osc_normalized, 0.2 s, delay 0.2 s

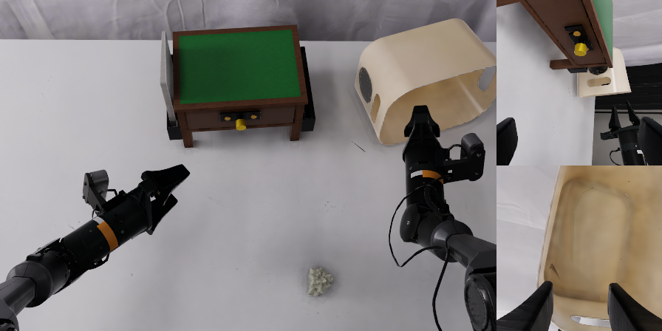R 493 -287 152, 97 -14 -21, -24 -26 -93, 40. L 358 137 159, 69 -66 -29, 10 -31 95, 89. Camera -9 8 972, 45 1 -89, 2 -100 0

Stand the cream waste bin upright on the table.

[0.041, -0.054, 0.008, 0.057, -0.007, -0.022, 0.17, 0.000, 0.000, 0.000, 0.000, 0.000, 0.000, -0.82]
